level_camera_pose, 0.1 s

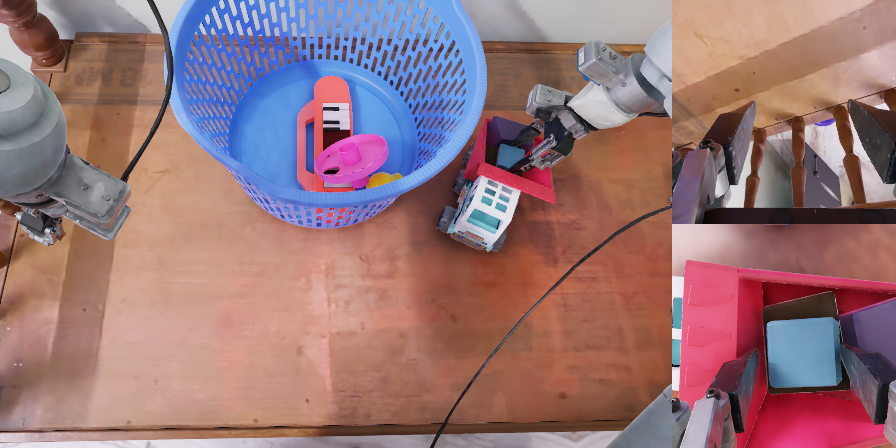R 342 740 410, -38 92 0, 26 10 96, 55. L -307 606 241, -24 96 16, -40 6 -92, 59. Camera 865, 5 93 36, 100 -5 0
R586685352462592500526510596055 L423651310476596516460506408059

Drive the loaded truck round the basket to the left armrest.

R587676352463593501521508597056 L423651310476596516460505408060
